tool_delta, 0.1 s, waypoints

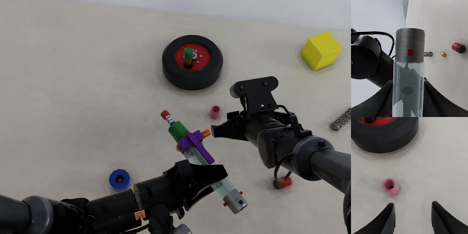R 139 652 364, -16 74 65, 98 3 21, 40. L 65 548 190, 92 17 36, -14 98 -10, 30. Camera 722, 0 87 49, 100 0 0

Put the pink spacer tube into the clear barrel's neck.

R500466515509508479501 L500500500500502501470
